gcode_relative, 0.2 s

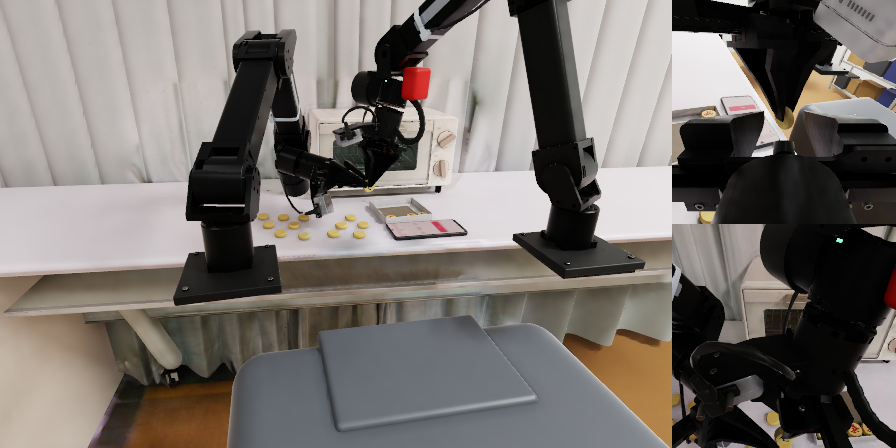R 273 -10 114, -12 26 -96, -98 -18 7, 8. L 276 2 110, -52 -84 -17, -85 48 24, 43. Camera -470 174 352, 91 -14 -40, -15 -99 0

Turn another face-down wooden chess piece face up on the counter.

T1 G91 G1 X-1.2 Y0.3 Z0.2 A-4.3 B6.0 C-24.0 S4.0
T2 G91 G1 X0.3 Y-0.2 Z-0.4 A0.0 B0.0 C0.0 S43.8
